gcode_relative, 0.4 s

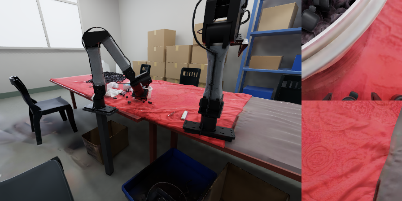R 283 -349 322, 48 -2 -88, 0 -100 3, 98. L 233 124 25, 65 4 -76, 6 -100 0, 28. Camera -543 -280 331, 86 38 -34, 41 -91 -1

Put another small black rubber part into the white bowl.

T1 G91 G1 X0.0 Y0.0 Z0.0 A0.0 B0.0 C0.0 S98.2
T2 G91 G1 X0.4 Y0.1 Z-1.4 A0.0 B0.0 C-0.2 S0.0
